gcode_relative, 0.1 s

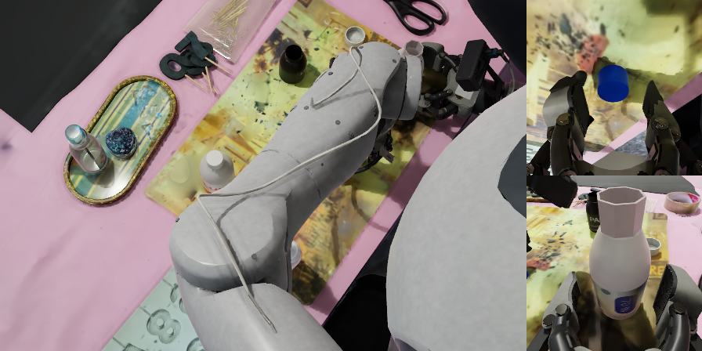R 236 -310 55, 97 21 -10, 21 -98 1, 81. L 236 -152 29, 0 0 -100, -87 -50 0, 54. Camera 146 215 988, 18 -26 -95, -82 -57 0

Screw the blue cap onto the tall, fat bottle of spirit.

T1 G91 G1 X2.6 Y0.7 Z-0.3 A0.0 B0.0 C0.0 S81.7
T2 G91 G1 X-0.3 Y0.0 Z-0.8
